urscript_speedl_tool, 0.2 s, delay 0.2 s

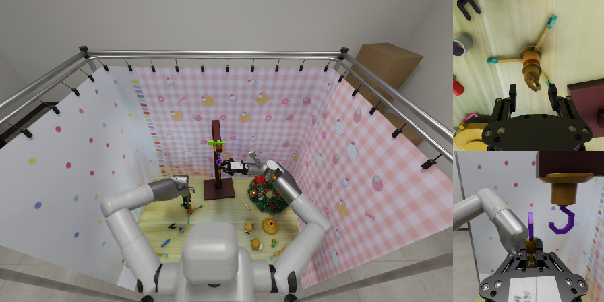R -22 675 542, -97 -24 -9, -9 0 100, 11. L -232 1048 539, 0 100 0, 7 0 100, 43. Camera 1173, 1 72 69, 100 -1 0

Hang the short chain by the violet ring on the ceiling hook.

speedl(in_tool([-0.001, 0.065, 0.005, 0.05, 0.05, 0.01]), a=5) # right
rq_move(255) # right
speedl(in_tool([0.000, 0.000, 0.000, 0.00, 0.00, 0.00]), a=5) # left
rq_move(95) # left
